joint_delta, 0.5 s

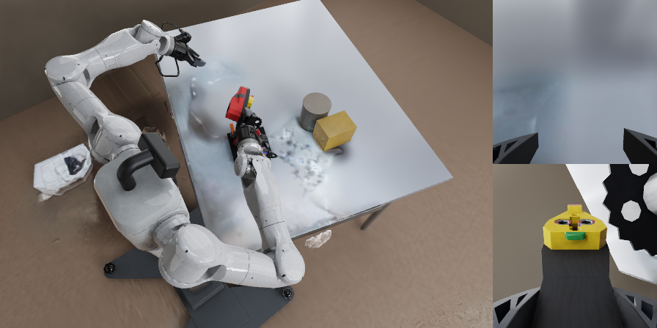R joints -42 -58 24 -114 168 -18 -17, 420 169 275, 47 87 -18, -44 6 -90, 48. L joints -138 -11 143 -90 -91 38 -15, 468 532 250, 72 -8 -69, -5 -100 6, 69. Camera -6 -449 1199, 30 41 -86, 81 -59 0

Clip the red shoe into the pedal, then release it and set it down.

R439510591505484564475457 L500500500500500500500501
